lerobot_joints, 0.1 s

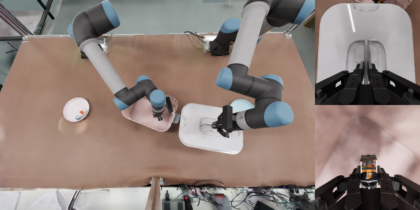R joints -145 -39 63 -114 -90 -67, 570 21 52, 0 0 -100, 98 21 0, 27. L joints -203 -58 67 -104 -109 78, 695 309 257, -6 -33 -94, -98 20 0, 7. Camera 822 27 940, -34 -1 -94, 2 100 -2
{"right_j1.pos": -145.0, "right_j2.pos": -38.8, "right_j3.pos": 63.0, "right_j4.pos": -114.0, "right_j5.pos": -90.2, "right_j6.pos": -67.1, "right_grip.pos": 32, "left_j1.pos": -202.6, "left_j2.pos": -57.7, "left_j3.pos": 67.3, "left_j4.pos": -103.6, "left_j5.pos": -109.4, "left_j6.pos": 78.4, "left_grip.pos": 9}

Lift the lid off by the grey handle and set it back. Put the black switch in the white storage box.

{"right_j1.pos": -144.9, "right_j2.pos": -38.7, "right_j3.pos": 63.0, "right_j4.pos": -114.3, "right_j5.pos": -90.2, "right_j6.pos": -67.0, "right_grip.pos": 0, "left_j1.pos": -202.6, "left_j2.pos": -57.7, "left_j3.pos": 67.3, "left_j4.pos": -103.6, "left_j5.pos": -109.4, "left_j6.pos": 78.4, "left_grip.pos": 0}
